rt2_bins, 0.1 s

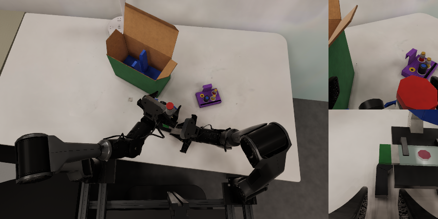R 194 -19 28, 19 82 -53, 97 -22 0, 33. L 267 24 169, 84 -43 -33, -46 -89 1, 98. Camera -23 2 878, 34 4 -94, 12 -99 0

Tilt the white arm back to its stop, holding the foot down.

0 128 131 127 128 128 128 169 128 128 128 128 128 128 3
